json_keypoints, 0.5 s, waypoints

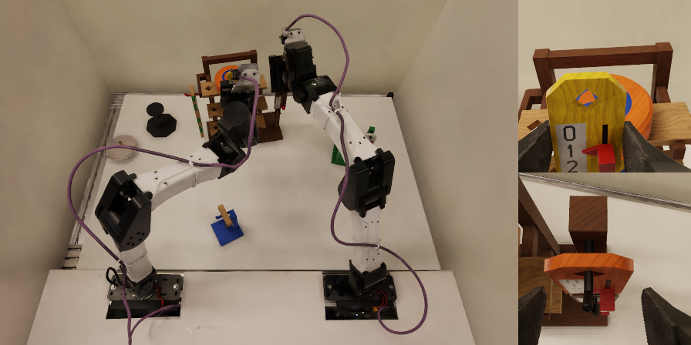R 560 -92 291, 88 17 -45, 20 -98 2, 56. L 449 48 378, 97 17 16, 18 -98 -6, 40. Camera -166 -8 964, 50 -1 -86, 0 -100 1
{"right": {"points": [455.1, -112.1, 344.5, 552.7, -54.3, 289.9, 567.9, -128.9, 291.2]}, "left": {"points": [331.9, 28.2, 358.4, 454.0, 18.7, 375.8, 443.3, 77.7, 379.7]}}

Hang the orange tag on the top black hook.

{"right": {"points": [454.5, -112.0, 346.2, 552.5, -53.6, 292.8, 567.9, -128.2, 293.9]}, "left": {"points": [331.8, 28.2, 358.5, 453.7, 19.7, 375.9, 443.3, 76.8, 379.7]}}
